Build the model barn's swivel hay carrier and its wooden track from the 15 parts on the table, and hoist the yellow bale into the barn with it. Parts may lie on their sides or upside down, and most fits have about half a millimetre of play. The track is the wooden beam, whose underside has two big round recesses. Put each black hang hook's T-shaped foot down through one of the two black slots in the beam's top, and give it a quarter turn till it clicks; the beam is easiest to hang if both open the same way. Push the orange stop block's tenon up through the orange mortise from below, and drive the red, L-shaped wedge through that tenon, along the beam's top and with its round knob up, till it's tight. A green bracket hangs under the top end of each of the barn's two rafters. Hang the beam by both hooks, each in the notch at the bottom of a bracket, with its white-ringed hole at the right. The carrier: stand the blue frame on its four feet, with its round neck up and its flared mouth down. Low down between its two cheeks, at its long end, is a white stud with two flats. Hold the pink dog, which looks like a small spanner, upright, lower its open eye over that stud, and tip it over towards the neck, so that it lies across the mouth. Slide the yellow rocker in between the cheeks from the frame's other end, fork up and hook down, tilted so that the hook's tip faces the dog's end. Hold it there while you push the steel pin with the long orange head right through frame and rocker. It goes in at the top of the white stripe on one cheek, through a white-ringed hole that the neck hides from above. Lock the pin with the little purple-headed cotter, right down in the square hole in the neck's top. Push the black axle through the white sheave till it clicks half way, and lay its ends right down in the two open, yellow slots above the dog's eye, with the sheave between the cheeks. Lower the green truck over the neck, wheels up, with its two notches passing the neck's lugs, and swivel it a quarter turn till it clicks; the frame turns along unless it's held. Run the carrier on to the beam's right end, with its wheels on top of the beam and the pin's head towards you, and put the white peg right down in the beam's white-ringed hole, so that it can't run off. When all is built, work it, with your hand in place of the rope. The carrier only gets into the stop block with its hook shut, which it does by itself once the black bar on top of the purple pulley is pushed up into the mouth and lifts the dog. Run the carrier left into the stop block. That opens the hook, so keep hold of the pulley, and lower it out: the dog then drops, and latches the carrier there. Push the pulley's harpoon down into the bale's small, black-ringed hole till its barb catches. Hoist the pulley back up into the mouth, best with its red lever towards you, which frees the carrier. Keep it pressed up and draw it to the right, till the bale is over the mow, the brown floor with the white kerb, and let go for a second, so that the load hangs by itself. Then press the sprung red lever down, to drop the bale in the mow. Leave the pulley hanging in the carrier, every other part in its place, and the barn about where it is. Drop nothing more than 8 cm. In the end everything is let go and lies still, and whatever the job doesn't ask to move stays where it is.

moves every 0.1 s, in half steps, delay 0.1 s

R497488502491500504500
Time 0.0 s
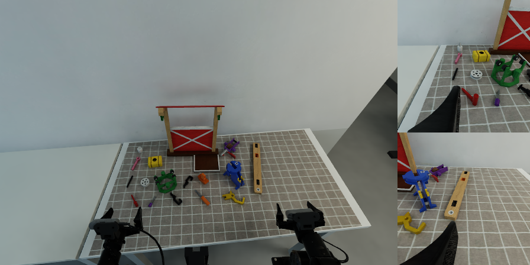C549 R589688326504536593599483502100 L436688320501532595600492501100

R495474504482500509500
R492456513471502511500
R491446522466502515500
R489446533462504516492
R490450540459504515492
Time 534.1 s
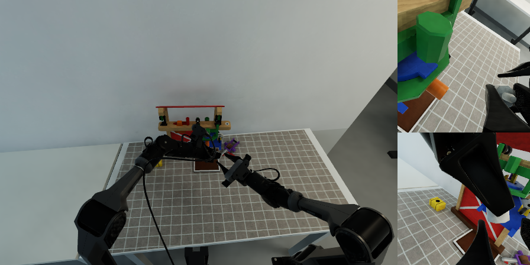C549 R522668363434514574567466566037 L521664363578558523551461424024

R483500510
R484500512
R486498511
R490498507
R492498503
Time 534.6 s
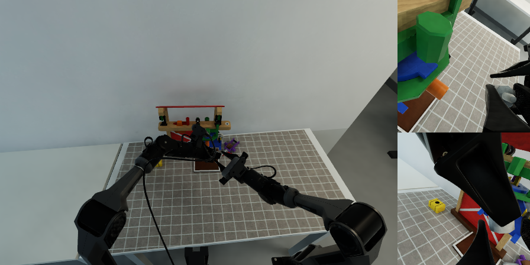C549 R520668366434514574566466566037 L521664363578558523551461424024

R494500502502500499464
R496500501502500499464
R497498502502500499478
R498498501500500500478
R498498501500500500478
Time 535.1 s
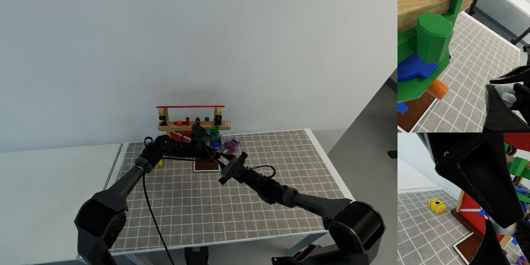C549 R519668366434514573566465566023 L521664363578558523551461423024

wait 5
L500500500500500500514
L500500500500500500511
L486494495498500501509
L478490491
L472488489
L474494492
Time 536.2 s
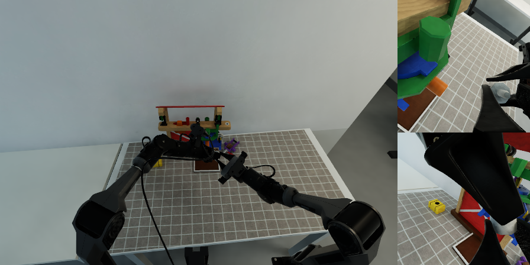C549 R519668366434513573566465566023 L520662363579557522551461423033

L470494490
L464492489
L473494490
L484502495
L493510498
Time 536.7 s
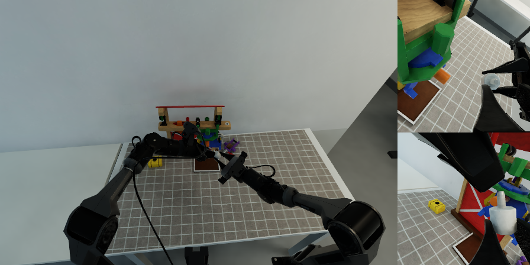C549 R519668366434514574566465566023 L514658361579557523551460424033

L494512499
L496512498
L497512500
L497512500
L497512500
L497512500
L497512500
L497510500
L497508500
L498504501
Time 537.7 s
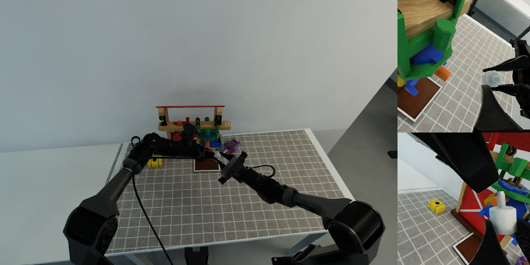C549 R519668366434514573566465566023 L514659361578558523551461424033

hold
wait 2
R514480512491510512490
R528460524483520525490
R541442539472530540490
R549432546465534551490
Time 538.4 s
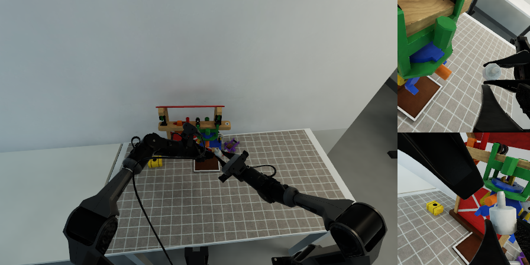C549 R521666368437514577572474564023 L514659361578558522551461424033

R550438548460534557490
R550446548457534559490
R546456543455532560490
R544460540455530560490
R539466536455528560490
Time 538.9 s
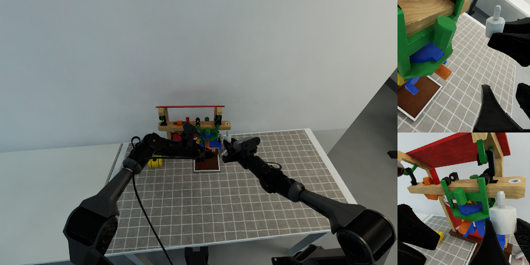C549 R529657377451517586587520545023 L514659361578558522551461424033

R537470533455528560490
R533474531454526562490
R529476529455524563490
R523478525455522563490
R519480523456520562490
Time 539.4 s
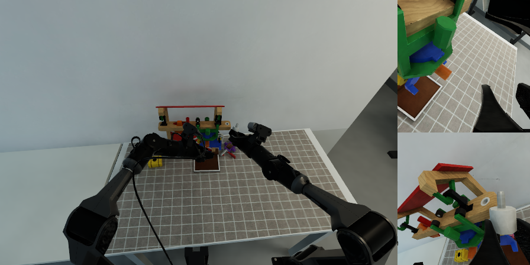C549 R534652383459527587575565515023 L514659361578558522551461424033

R514484522455520563490
R511488522455518563490
R505492521453516564490
R501492519452516563490
R497490517452514563490
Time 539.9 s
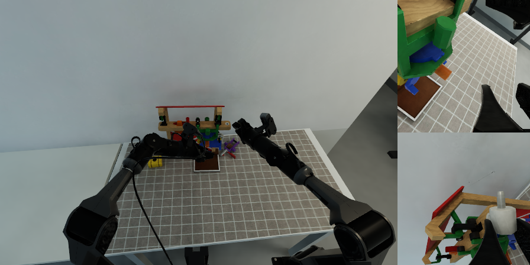C549 R536648387457536583539590481023 L514659361578558522551461424033

R495488514452512563490
R492488513455510560490
R490486513452510563490
R487484512452508563490
R486482511452506563490
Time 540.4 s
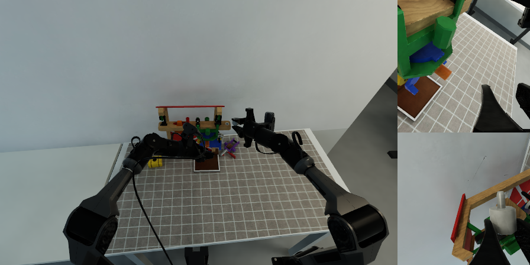C549 R533645389447541574496586450023 L514659361578558522551461424033

R483482507450504564490
R482480506449504562490
R482478506449502562490
R483476507448500561490
R483476507448496561490
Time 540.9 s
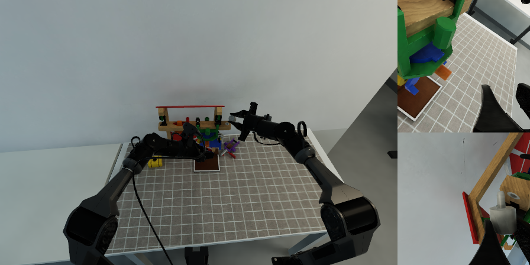C549 R529640390432538563462555426023 L514659361578558522551461424033

R483478507448494561490
R488484507452494556490
R489486506457492549490
R495502506465492541490
R496514505471494531490
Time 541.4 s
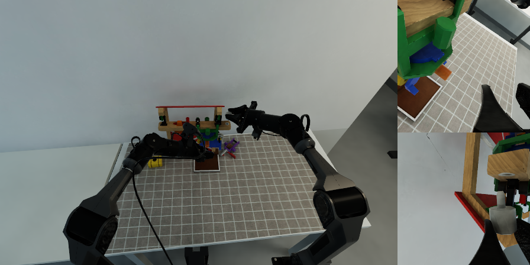C549 R526636393419529550451511414023 L514659361578558522551461424033

R500514503483496520490
R500510500490498510490
R500508497494498505490
R502508496
R502508496
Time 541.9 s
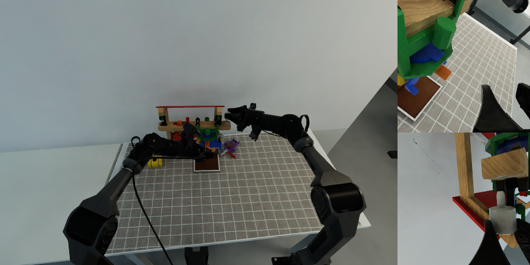C549 R526637393415524547451499413023 L514659361578558522551461424033

R503508498
R503508498
R503508498
R502508499
R502506499
R502506499
R503506498
R503506498
R503506498
R502506499
R502506499
R500506497
R500506497
R502506499
R502506499
R500506497
R500506497
R502506499
R502506499
R502506496
R504508495498496501490
R506508491
R506508491
R505508494
R504504495
R504500495
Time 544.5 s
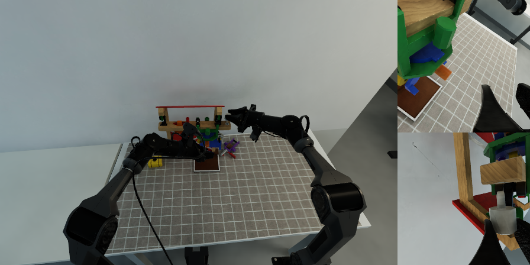C549 R526638393415524546452498412023 L514659361578558522551461424033

R502502493
R502502493
R502502493
R504500495
R504500495
R502498496
R502498496
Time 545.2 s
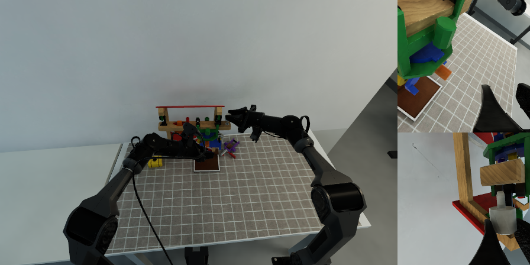C549 R526638393415524546452498412023 L514659361578558522551461424033

R502498496
R502498496
R502498496
R502498496
R502498496
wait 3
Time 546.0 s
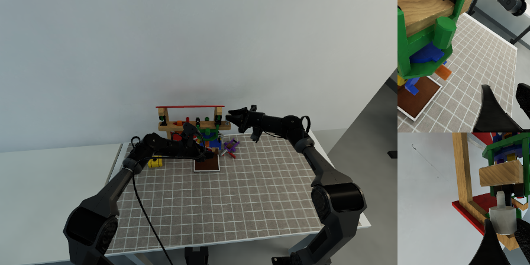C549 R527638393414524545453497412023 L514659361578558522551461424033

hold
hold
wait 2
R498504501500500500508
R497508502
R497514502
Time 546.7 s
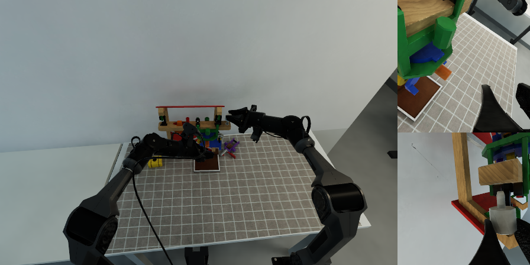C549 R527638392414524545453498412024 L514659361578558522551461424033

R497516502
R499518506
R502516509499502498500
R498512507
R494512505
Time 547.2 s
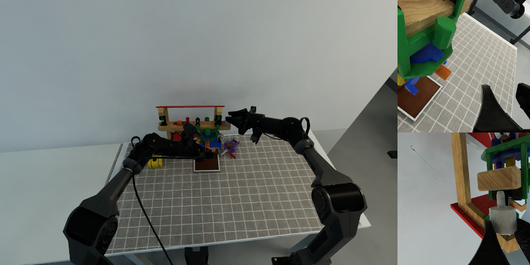C549 R527640392414523545453498412024 L514659361578558522551461424033

R497512502
R501510502
R504510502
R505512504
R506512508
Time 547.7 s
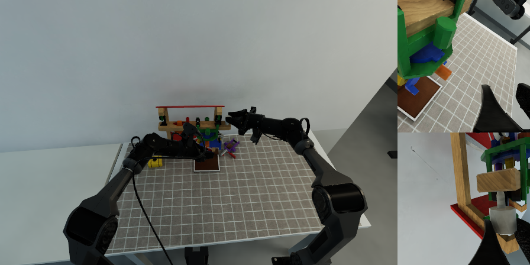C549 R527640392414523545453498412024 L514659361578558522551461424033

R503512510
R498512511
R495512514
R494514509
R498516507
R499520506
R499526506
R499532506
R499536506
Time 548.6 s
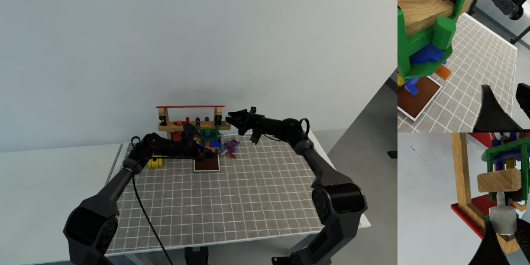C549 R527640392414522546453498412024 L514659361578558522551461424033

R498538507
R498536507
R498530507
R498526507
R498524507
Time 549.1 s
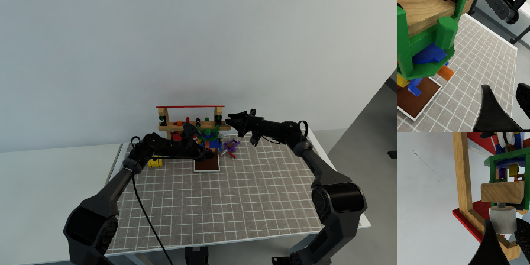C549 R527643392414522546452499412024 L514659361578558522551461424033

R499524506495500496500
R499522506
R498520504
R498520504
R498518504
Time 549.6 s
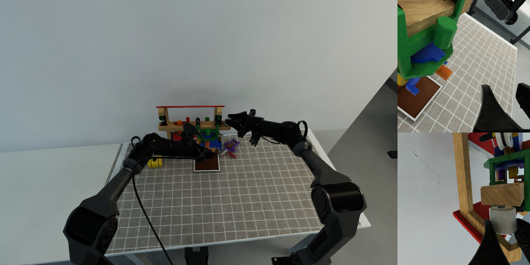C549 R527644392414523546452498412024 L514659361578558522551461424033

R500518503
R500518503
R500518503
R500518503
R500518503
R500516503
R500514503
R500512503
R498512501
R498512501
R500512503
R500512503
R498512501
R500512503
R500512503
R500512503
R500512503
R500512503496500498514
R500510503497500500510
R511502494
R520482487
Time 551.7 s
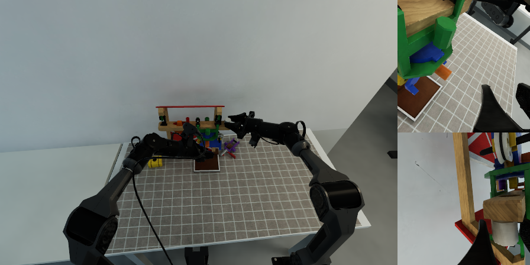C549 R527647393415526545453497412034 L514659361578558522551461424034

R523480483503500500500
R524478482
R523476483
R520476483
R517470483505500504500
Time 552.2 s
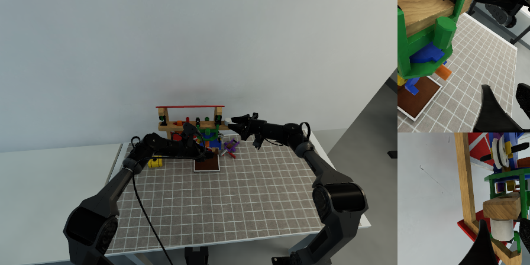C549 R531648391415527545452496412034 L514659361578558522551461424034

R517466483505498504500
R515466484508498504500
R509466486507498502500
R503468488507500502500
R500468490507500502500
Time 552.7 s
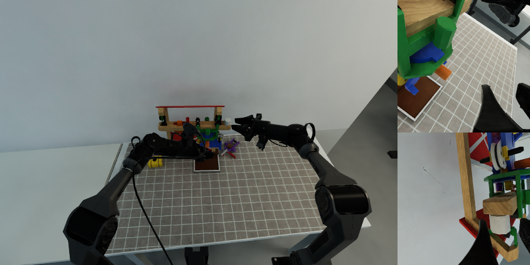C549 R533648390415527545452496412034 L514659361578558522551461424034

R500470490506500505500
R501470492505500504500
R501470492507500502500
R500468493508500504500
R500468493508500504500
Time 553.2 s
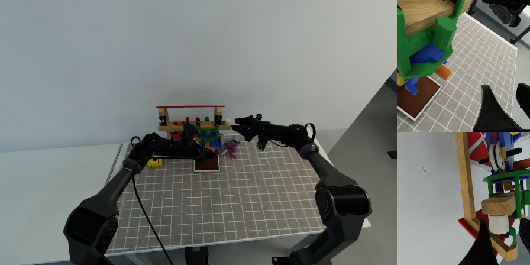C549 R533648390415528545452496412034 L514659361578558522551461424034

R500468493508500504500
R500468493508500504500
R500468493508500504500
R500468493508500504500
R500468493508500504500
R501472494505500504500
R500482497
R500490500
R500492500
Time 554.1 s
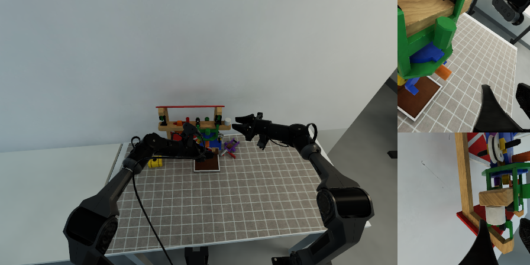C549 R533645389415526545452497412034 L514659361578558522551461424034

R500492500
R500492500
R500492500
R500492500
R500492500
R500492500
R501494502
R501496502
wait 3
R500518503510496487500
R501536504520492473500
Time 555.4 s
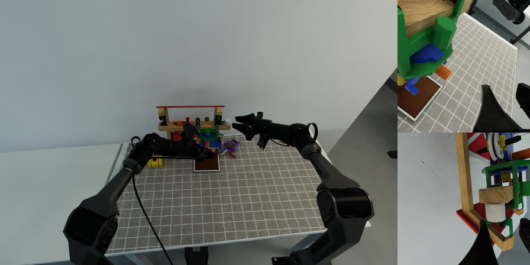C549 R533644389415525546453498412034 L514659361578558522551461424034

R504554505532486456500
R506570508538484444500
R510578510542480439500
R510580510545478437500
R511578512546474438500
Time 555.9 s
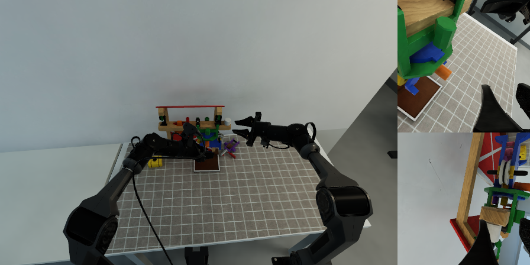C549 R535652388418538543466530411034 L514659361578558522551461424034

R511574512546472438500
R513574510544470438500
R513572510545468437500
R516570511545464440500
R517568513545462440500
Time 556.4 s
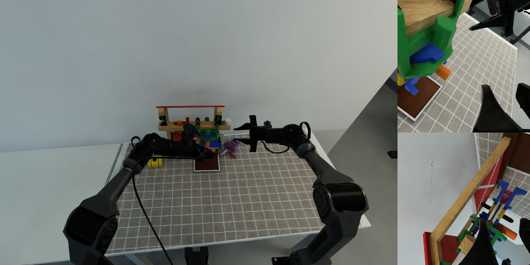C549 R537665389427555542502562422034 L514659361578558522551461424034

R517568513543460441500
R517566513542460439500
R518564514542458439500
R518562514542456439500
R519562516542454442495
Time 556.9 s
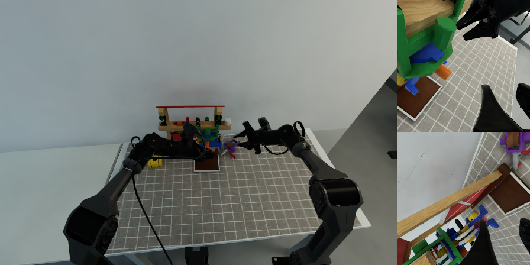C549 R541676390438568540546572448034 L514659361578558522551461424034

R520560517540454443495
R520560517538452444500
R520558520537450443500
R518556521537448443500
R519556523537448443500
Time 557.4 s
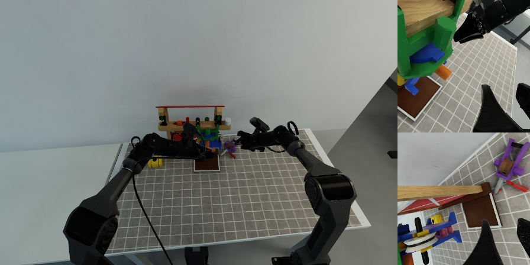C549 R545686392450577540580559486029 L514659361578558522551461424034

R518556524536446444500
R517556527534446445500
R516556528534444445500
R515556531532444446500
R512558533531444447500
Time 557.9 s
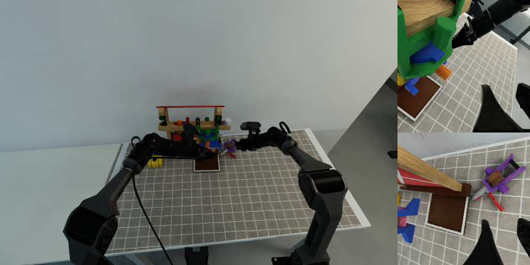C549 R549696396462583541592528528029 L514659361578558522551461424034

R510560537531444447500
R504560539527448453500
R501560542524452458500
R495560541519462469500
R491560539517472475500
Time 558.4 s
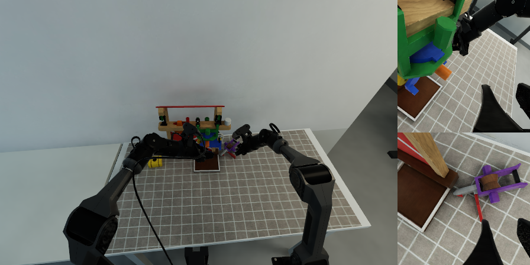C549 R551706403471586543580496560029 L514659361578558522551461424034

R493542528511482484500
R496524518507490490500
R498510511507494492500
R499506508505496494500
R498508507505496494500
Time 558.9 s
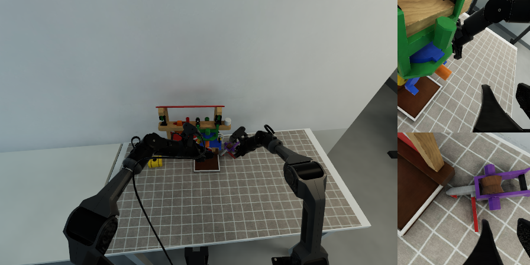C549 R550712406473586544574489566029 L514659361578558522551461424034

R498508507504496495500
R499508506505496496500
R499508506505496496500
R498508504505498496500
R498510504
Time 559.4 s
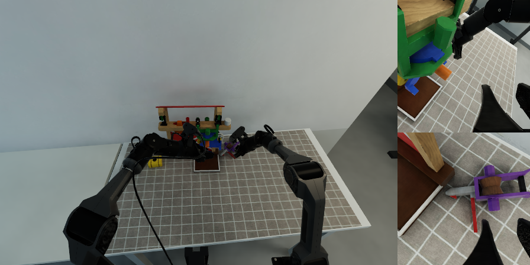C549 R550712407473586545573488567029 L514659361578558522551461424034

R500510503
R498510501
R498510501
R498510501
R498510501
R497512500
R498510501
R499510498
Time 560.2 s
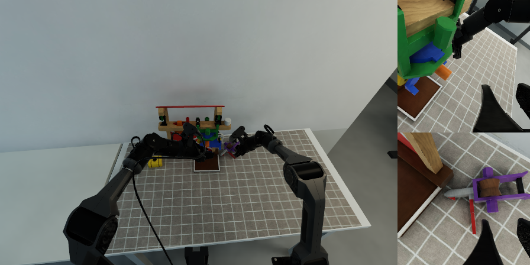C549 R550712407474585546573487567029 L514659361578558522551461424034

R499512498
R499512498
R499510498
R499510498
R499510498
R499510498
R499510498
R499510498
R499510498
R499510498
R500508500
R502506499
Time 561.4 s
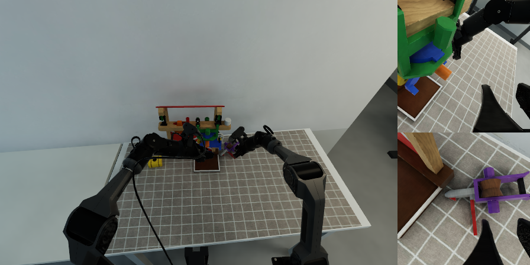C549 R550712407474585546573486567029 L514659361578558522551461424034

R502504499
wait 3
R497518510
R492530516
R488534521
R491522522500500500500
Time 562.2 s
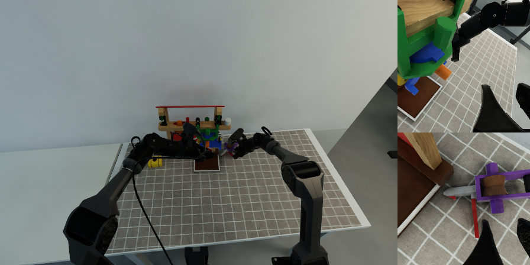C549 R549716408474586545573487567029 L514659361578558522551461424034

R493512520
R494508519
R493508518
R492508516
R492508516
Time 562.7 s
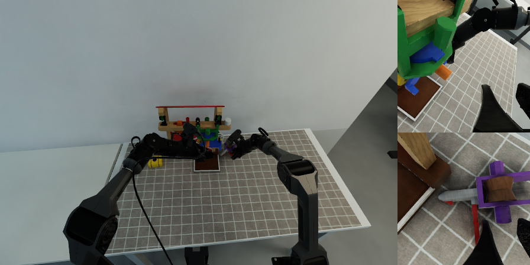C549 R548721410474586544573487568029 L514659361578558522551461424034

R493506515
R493506515
R497500512
R497496510
R497492510503500500471
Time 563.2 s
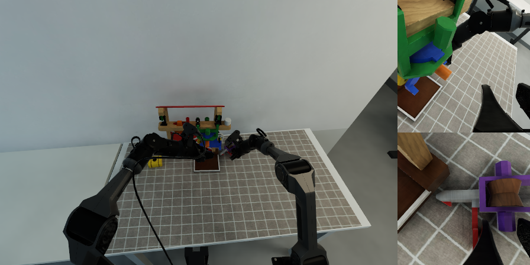C549 R547724411475586544572487568029 L514659361578558522551461424034

R499492508503500500471
R498492507501500502485
R498492507501502502485
R498492507501502502485
R498494507
R498494507
R498492507
R499492506
R499494506
R498494507
R498492507
R499492506
R499494506
R499494506
R499492506
R499492506
R499494506
R499494506
R499492506
R499492506
R499492506
R499494506
R499494506
R499494506
R499494506
R499492506
R498494504
R498494504
R498494504
R500466503 L479488505509488508500
R500438503503500500490 L460476510517476517500
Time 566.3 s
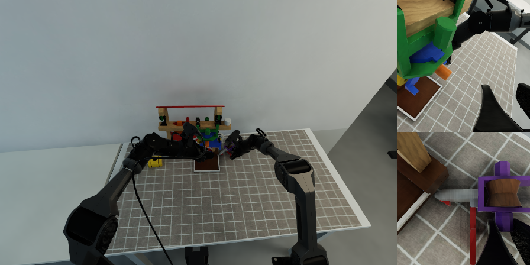C549 R547724412475586544573487568017 L513659361578559523552461424034

R503432498510488490490 L426458490529468529500
R505428496519476479490 L407444464539468536500
R512446469523464463490 L395462428539480546500
R522468439522456452490 L392484408534488552500
R516480431526450451490 L408524409520498550505
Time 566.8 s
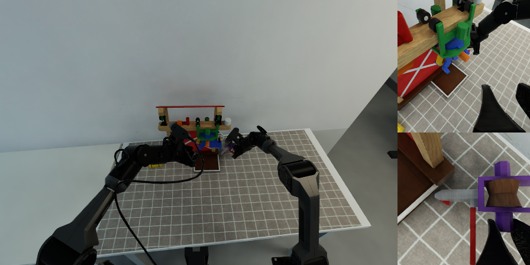C549 R549715409480586547561473575017 L498652355558567547569491428034

R506480441531446455490 L424552417510504547505
R487472455537442463490 L455568446502508536500
R473466463541440468490 L480572470499508528500
R461460467543438471490 L493548488499506516500
R452456468544438475490 L496522495500502507500
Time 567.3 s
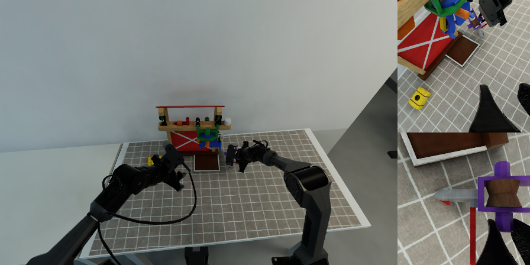C549 R548713396484581556516446583017 L487662342540578549565513426038

R442452466546436478490 L498504501
R435448463547436483490 L501500502
R429444458548436484490
R425440456549438489490
R419434451551438492490
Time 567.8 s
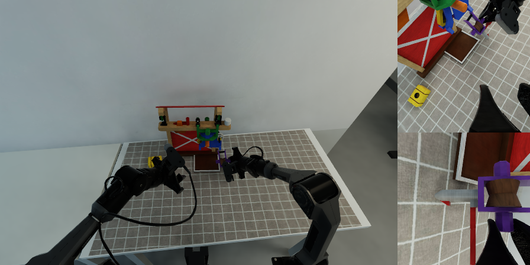C549 R536706388467568566473426562017 L486664341538579548565514425038

R417430445551438495490
R413424435553438498490
R411420429553438501490
R410416422554438505490
R411410417553440508490
